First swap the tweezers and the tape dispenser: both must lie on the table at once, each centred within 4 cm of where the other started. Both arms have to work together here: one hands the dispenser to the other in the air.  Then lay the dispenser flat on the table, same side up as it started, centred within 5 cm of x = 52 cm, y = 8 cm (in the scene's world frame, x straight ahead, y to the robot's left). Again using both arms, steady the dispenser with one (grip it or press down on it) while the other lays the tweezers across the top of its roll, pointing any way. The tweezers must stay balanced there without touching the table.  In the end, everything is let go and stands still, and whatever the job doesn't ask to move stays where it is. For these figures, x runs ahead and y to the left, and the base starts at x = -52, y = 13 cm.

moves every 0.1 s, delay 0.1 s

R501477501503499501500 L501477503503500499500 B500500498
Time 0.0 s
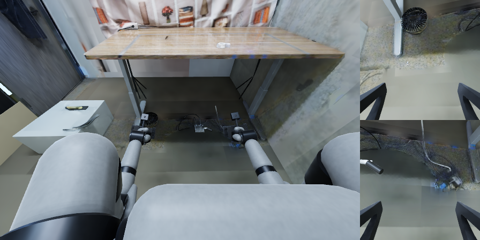C545 R583657382511566575598481502090e574604264 L442659382488568572598520497089e452604265

R501455501505498503500 L504450508507501497500
R502442502507497504500 L504437511509501497500
R503445501506497504500 L503438510508501497500
R502449499505496504500 L505442508508502497500
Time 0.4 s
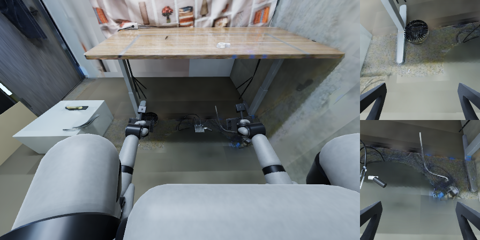C545 R584635384507559580599483503090e577603262 L443639384490563577599517499089e450604264

R500449499505496505500 L504439510509502497500
R501446500506496504500 L505440509508502497500
R500446500506496504500 L506438510508502497500
R500445501506496504500 L507436511509502496500
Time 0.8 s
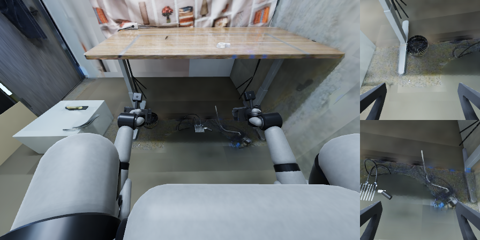C545 R585615384500553585599488507090e581601262 L443617387492555583599514500089e449603266

R500442502507496504500 L507436510509502496500
R499441502507496504500 L508436510509502496500
R499443502506496504500 L509436510509502496500
R499442502507496504500 L508435510509503496500
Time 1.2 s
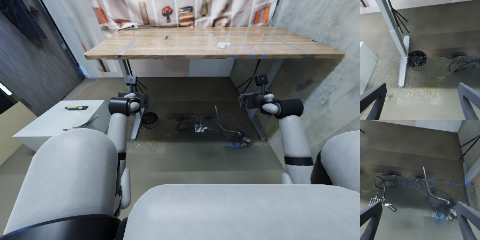C545 R586592385495546589599492510090e584598266 L443595390494547588599510502089e449600272

R499441502507496504500 L509435509509503497500
R499442501506496504500 L508434509509502497500
R498441502507496504500 L509434509509502496500
R498440502508496504500 L507433508509502496500
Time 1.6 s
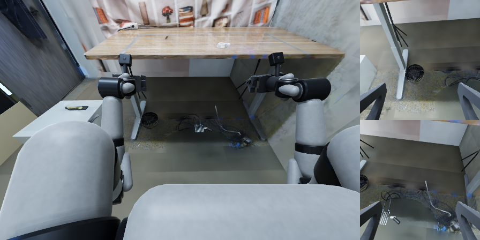C545 R588569386490537592599495513090e587593273 L444572393496539592600505502089e450594281

R497442501507496504500 L508434508509503497500
R498441501507496504500 L509434508510503497500
R497440501507495505500e509475520 L509434507509502497500
R498465501504497503500e507483511 L508458504506502498500
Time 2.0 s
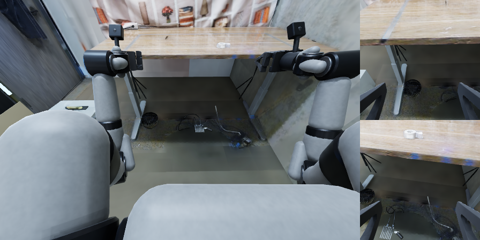C545 R587545386482527595598500519090e588586280 L445548395498529596600502501089e451587290

R502490500 L506481502504502499500
R502505499 L504497500
R502505499 L504498500
R501504500 L504496500
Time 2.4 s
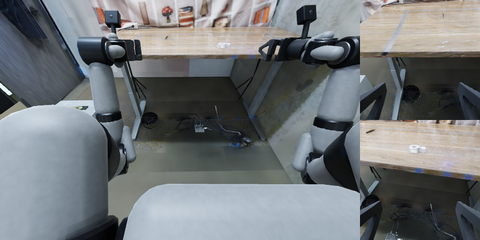C545 R587541386482525595598499519090e590582283 L446544396499527596600501501089e451584293

R500502500 L504496500
L504497500
L502498501
hold
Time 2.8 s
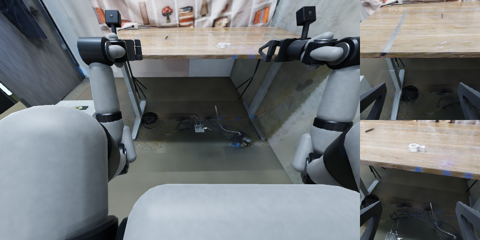C545 R587541386482526595598499519090e590583282 L446543396500527596600501500089e451584293

hold
Le486495497
Le472491493
L493502500499498502500e465487491
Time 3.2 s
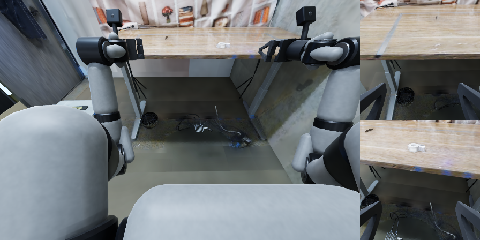C545 R588541386482526595598499519090e590583282 L448543396503526597600499498089e448583292

L496499499e465484490
L493498499500497502500e473484490
L487501500499495502500e481484488
L489501500499496501500e485483486
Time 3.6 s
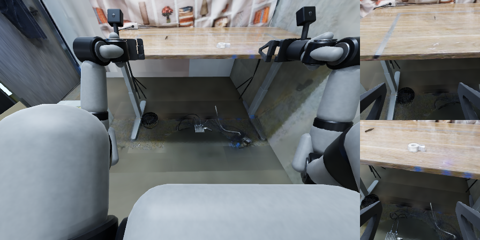C545 R588543386482526595598500518090e590582282 L449542396503525597600500497089e440579289

L494501499e485480485
R498494499 L497500499e488481486
R498496500 Le491484486
R499502500 L500504499e493484485
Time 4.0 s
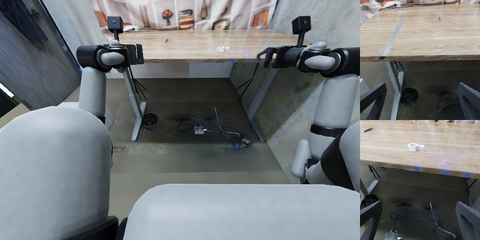C545 R590547388481526595598499520090e593585281 L450548396500526597600501500089e440580286

R499504499 L499501499e493484486
R501501499 Le493484487
Re498490485 L501503500e494485486
R500505500 L500506499e495484485
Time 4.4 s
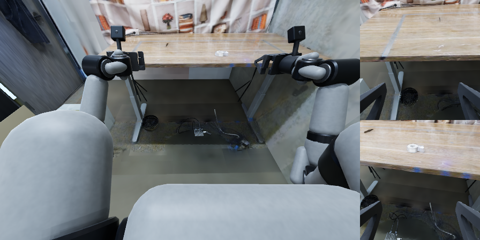C546 R586555387482526595598499518090e587589276 L445556395500526596600501499089e433583281

R498502500 L499502500e494483487
Le494483488
R500504500e497489485 L501504500e495483487
R499506499 L500505499e495482486
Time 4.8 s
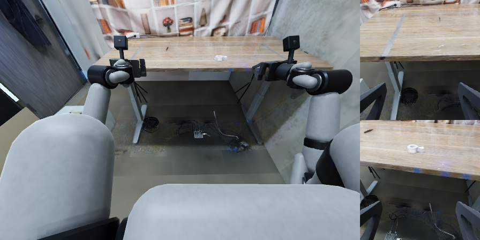C546 R587557386481526595598499519090e588588272 L446558394500526596600501500089e433580277

R500502499 L499502500e495481488
Re497486487 Le494481488
R500505500 L501505499e495480488
R501505500 L499502499e495480489
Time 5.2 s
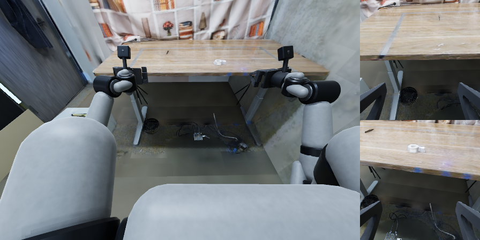C546 R588568393482526595598500519090e588594274 L447569401500527596600501499089e432584281

Le495480491
R499503500 L500504500e495480490
R500504499 L501505499e495480491
R500503499 L500503499e495480492
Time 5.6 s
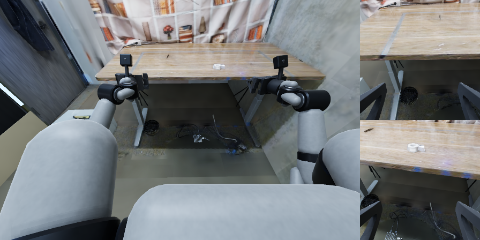C545 R585573386481526595598499520090e585594264 L444574393500527596600501500089e429583270

R500503500 L500502500e495480492
R499504500 L500503500e496479493
R500503499 L500503499e496478493
L500502499e495477494
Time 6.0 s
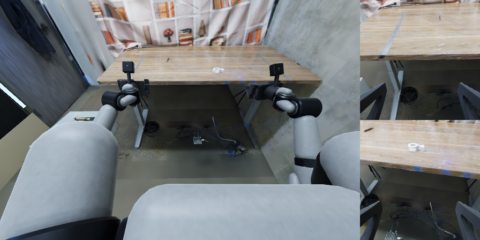C545 R590583384481526595598499519090e589599260 L450583392500526596600501500089e432586267

R500502500 L500503499e495477495
R500503500 L500502500e496477495
R500504500 L499504500e496477496
R499503499 L500503499e496476496
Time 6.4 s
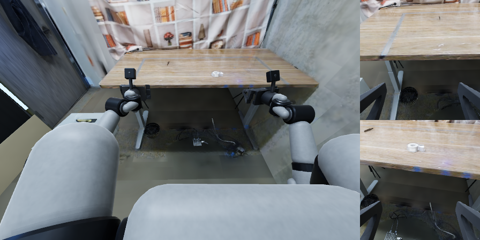C545 R590585390482526595598499519090e588596263 L449585398500526596600501499089e430581272

L500502499e496475497
R499503500 L500503499e497474498
R500503500 L499503500e497474499
R500502500 L499502500e497473500
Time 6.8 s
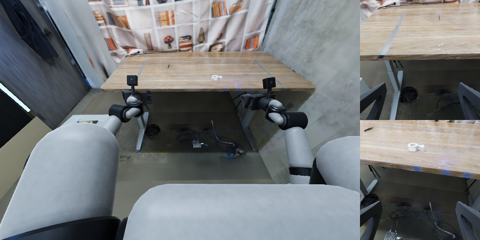C546 R593598389481527595598499520090e590602259 L452599397500527596600501500089e432586269

R499502500 Le497472501
R499503499 Le497471502
R499504499 Le498470503
R500503500 Le498470504
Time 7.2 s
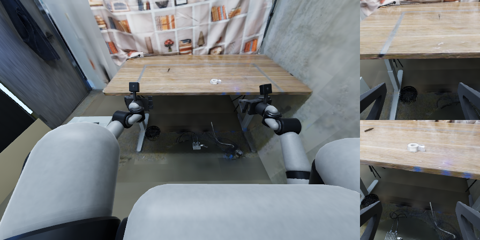C546 R584602389482526595598499519090e579601258 L443603398501526596600501499089e422582271

R499503500 L500503499e498469504
L500502499e499468506
R500504499 L499502499e500467507
R499504499 L499502499e500465509
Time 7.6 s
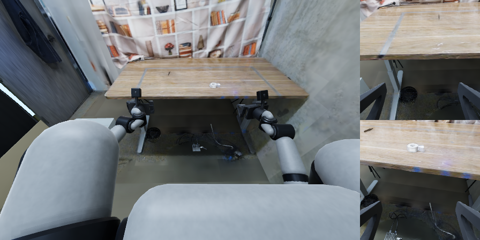C546 R591611387482526595598499519090e584602255 L450612396501526596600501498089e428581271

R500503499 L499503499e500469509
R499503500 L499502499
R499505500 L498504499
R499507499 L500508498
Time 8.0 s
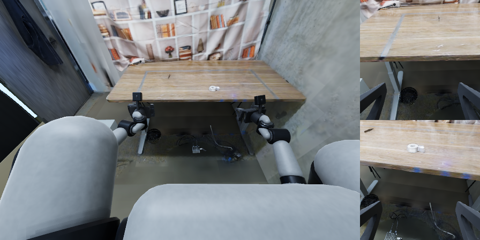C545 R588617389482526595598499519090e581604257 L447617398501526597600501499089e426580274

R500506499 L500510498
R500504500 L499505499
hold
hold
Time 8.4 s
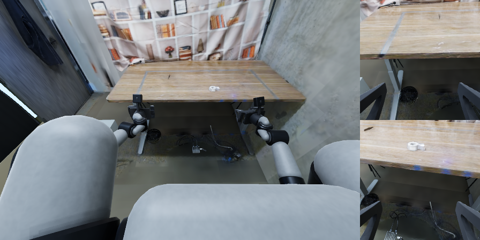C545 R588619389482527595598499519090e581604257 L447620398501526596600501499089e426580275

hold
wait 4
B505500500
B510500500
B515500500
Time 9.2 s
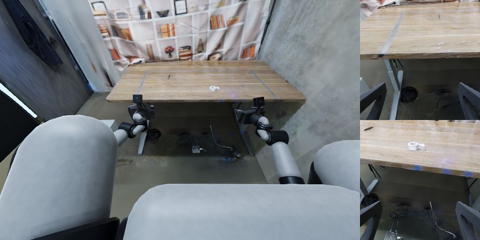C545 R588619389482527595598499519090e581604258 L447620398501526596600501499089e426580276

B518500500
B519500500
B519500500
B519500500
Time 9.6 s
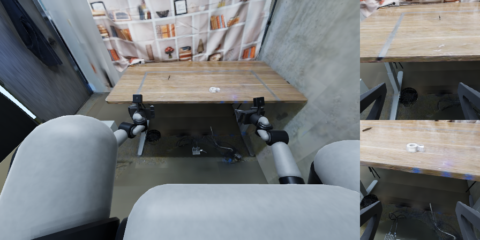C546 R588624388481527594598499520090e582609255 L447625395500526596600501500089e427585272

B519500500
B519500500
B519500500
B519500500
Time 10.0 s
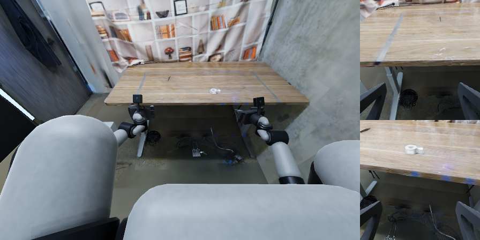C545 R589618388482527595598499519090e581603256 L448619397501526596600501499089e426579274

B519500500
B519500500
B520500500
B520500500
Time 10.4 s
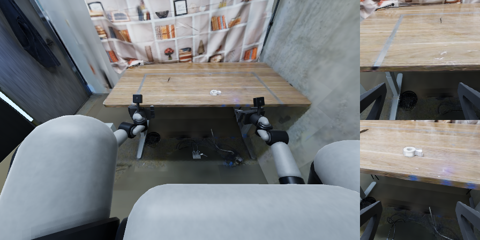C545 R590617388483527595598499518090e581602256 L449618399502526596600501497089e426577276

B520500500
B519500500
B519500500
B519500500
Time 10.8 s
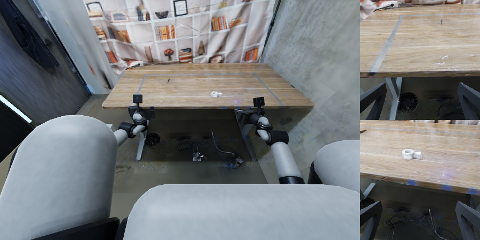C545 R588617388482527595598499519090e581602256 L447618397501526596600501499089e426578274

B519500500
B519500500
B519500500
B519500500
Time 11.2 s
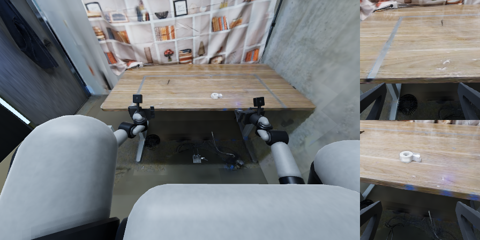C546 R589619386481527595598499519090e582604253 L448620394501526596600501499089e427579271

B519500500
B520500500
B520500500
B520500500
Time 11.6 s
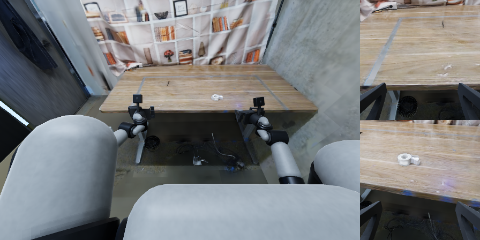C545 R587619391481527595598499519090e581604258 L447619399501526596600501499089e426579276

B519500500
B519500500
B519500500
B519500500
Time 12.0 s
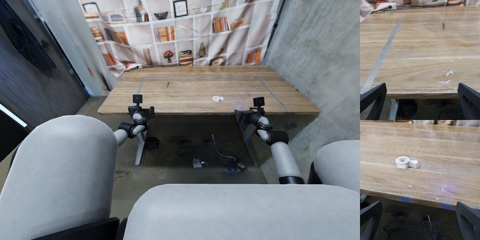C545 R589613390481527595598499520090e583598258 L448614398500526596600501499089e428574275

B519500500
B519500500
B519500500
B519500500
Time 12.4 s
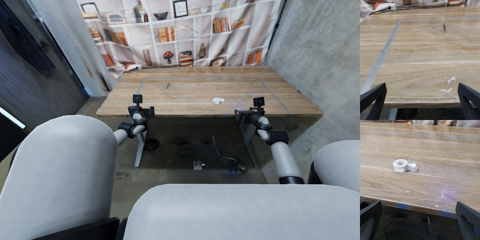C546 R587618390482527595598499519090e580603257 L447619398501526596600501499089e425579275

B520500500
B520500500
B520500500
B519500500
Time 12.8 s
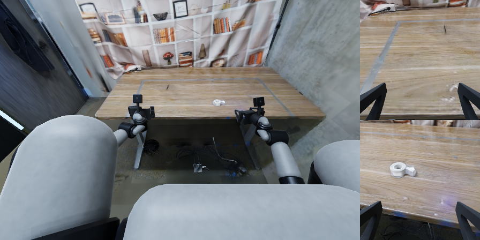C545 R590615392481527595598499520090e584600259 L450616400501526596600501499089e429576277

B519500500
B519500500
B519500500
B519500500
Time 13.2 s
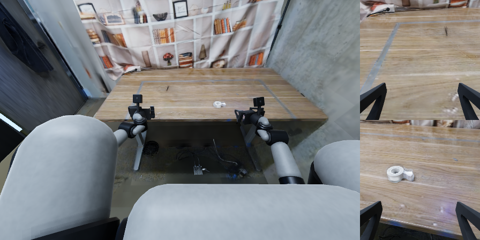C546 R588621392481527595598499520090e582606259 L447622399500526596600501500089e426581276

B519500500
B519500500
B520500500
B520500500
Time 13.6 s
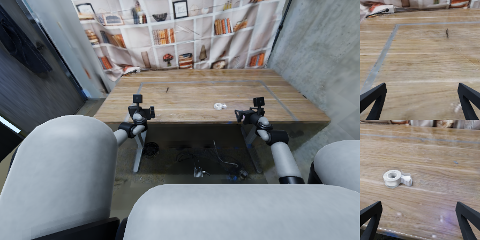C546 R588621389482527595598499519090e581606256 L447622397501526596600501499089e426581274

B520500500
B519500500
B519500500
B519500500
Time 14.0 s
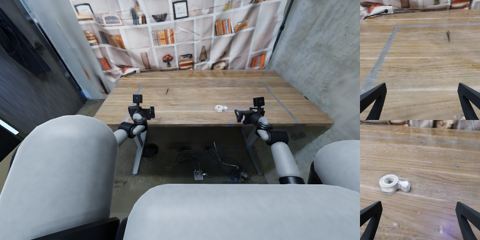C546 R588621387481527595598499520090e581606255 L447621395501526596600501499089e426581272

B519500500
B519500500
B519500500
B519500500
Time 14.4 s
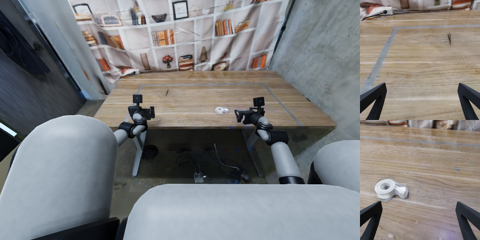C546 R588621389482527595598499519090e581606256 L447622397501526596600501499089e426582274

B520500500
B520500500
B520500500
B519500500
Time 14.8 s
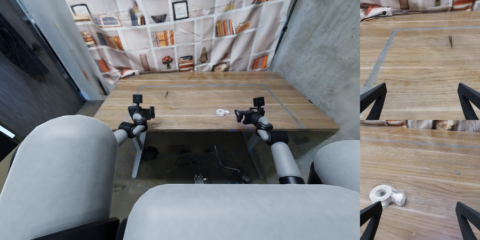C546 R589621387482527595598499519090e582606255 L449622395501526596600501499089e427582272

B519500500
B519500500
B519500500
B519500500
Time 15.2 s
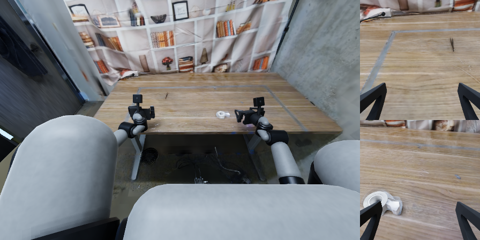C546 R589620389481527595598499519090e583605256 L449621397501526596600501499089e428581274

B519500500
B519500500
B520500500
B520500500
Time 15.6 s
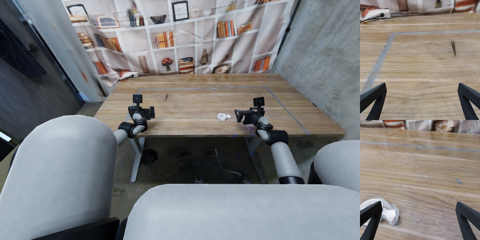C546 R587617392482527595598499519090e580602259 L446618400501526596600501499089e425578277

B520500500
B519500500
B519500500
B519500500
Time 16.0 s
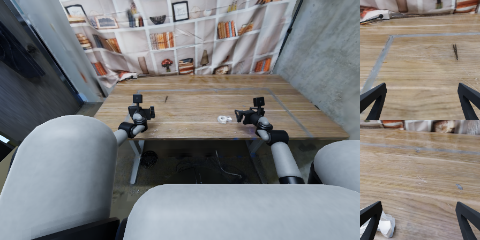C546 R594621387481527594598499520090e589606254 L454621394500526596600501500089e434581270

B519500500
B519500500
B519500500
B519500500
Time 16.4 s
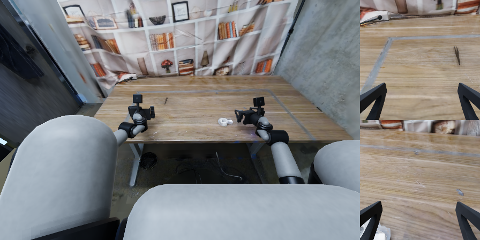C546 R590619390480527594598499520090e584604257 L449620396500526596600501500089e429579273

B520500500
B520500500
B520500500
B520500500
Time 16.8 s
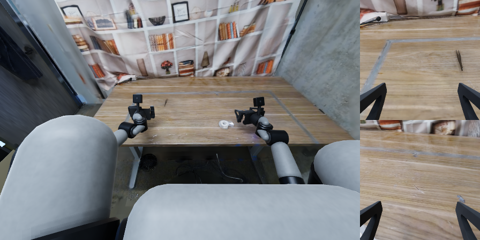C546 R587619389481527595598499520090e581604256 L446620396500526596600501500089e426580273

B519500500
B519500500
B519500500
B519500500
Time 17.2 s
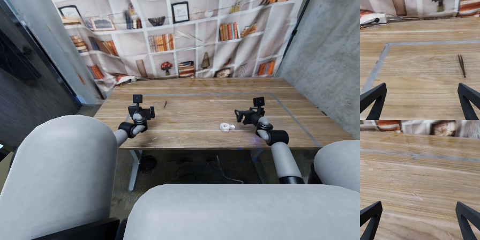C546 R587622386481527594598499520090e581607254 L447622393500526596600501500089e426582270

B519500500
B519500500
B519500500
B519500500
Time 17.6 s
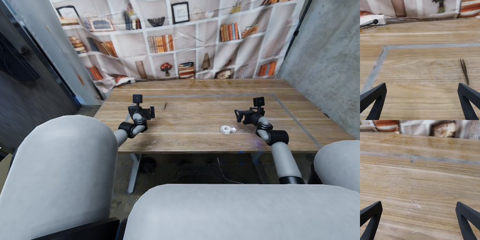C545 R586620389481527594598499520090e581605257 L446621397500526596600501500089e426581273

B519500500
B519500500
B520500500
B520500500
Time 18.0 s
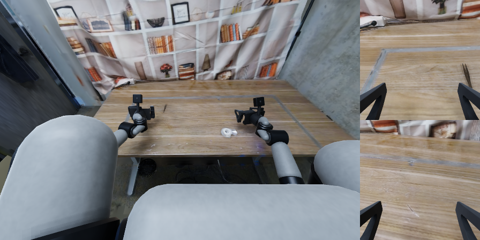C546 R588619386482527595598499519090e581604254 L447620395501526596600501499089e426579272

B520500500
B519500500
B519500500
B519500500
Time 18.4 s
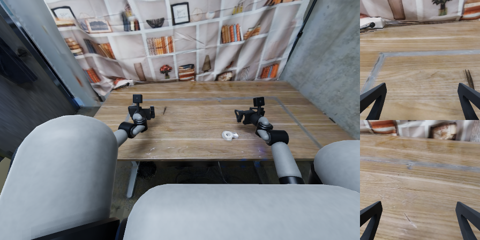C546 R590618388482527595598499519090e583603256 L449619397501526596600501499089e428579274

B519500500
B519500500
B519500500
B520500500
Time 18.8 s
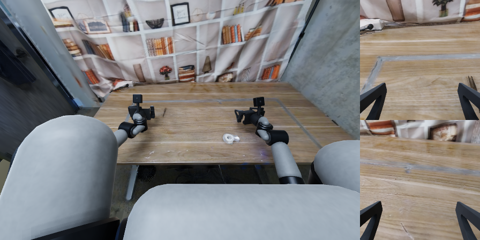C545 R588619390481527595598499520090e582604258 L447619398500526596600501500089e427579275

B520500500
B520500500
B514500500
B509500500
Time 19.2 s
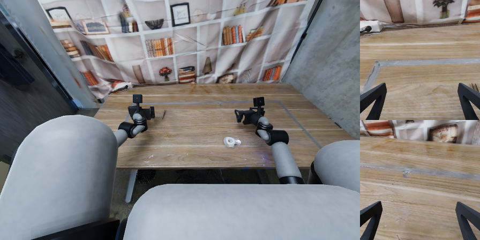C546 R586624386481527595598499520090e580609253 L446625394500526596600501499089e425585271

hold
hold
hold
hold
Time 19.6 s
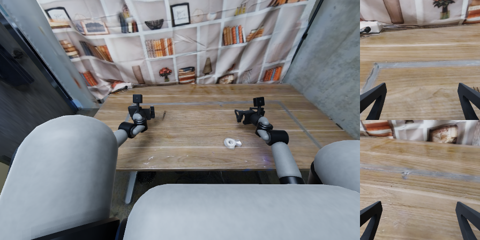C546 R588621390481527595598499519090e583606257 L448622399501526596600501499089e427582275

R499501489498492499500 L505502498495500500500
R498503479497485497500 L509504497490501500500
R501505473496483495493 L514506495489502500490
R499505473496483495493 L514507495488502500490
R497503474496482496493 L511506495488501500489
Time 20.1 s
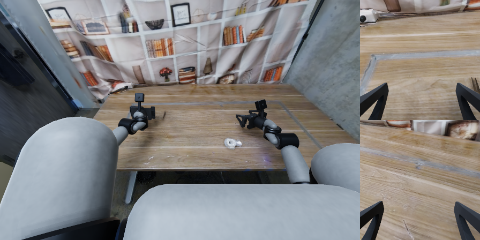C546 R587624381462533586591497541082e589603252 L450625397501541591600502498078e428584275

R498502474496482496500 L513506495488502500495
R498502474496482495494 L514507495489502500491
R497503473496482495500 L512505496488502500494e514509505
R497503473496482496494 L512501498489501500491
